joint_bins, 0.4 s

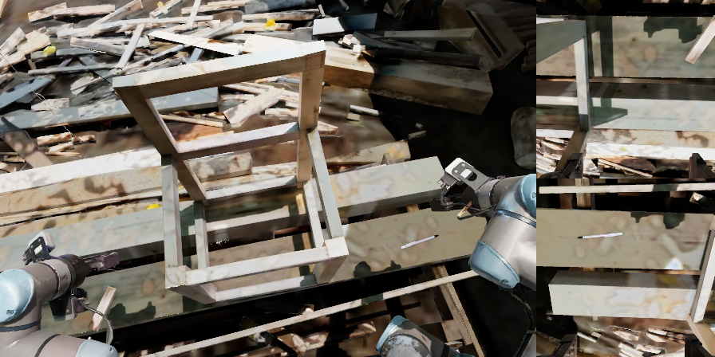R joints 45 -127 110 -94 -70 -42, 374 -434 1165, 48 2 -88, -3 100 1, 88. L joints 72 -127 111 -103 -81 -16, 374 445 1180, 51 0 -86, -2 100 -1, 87. Camera 9 -16 1977, 54 2 -84, -14 -98 -11

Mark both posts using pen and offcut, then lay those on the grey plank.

141 151 137 101 111 100 255 128 128 128 128 128 128 254
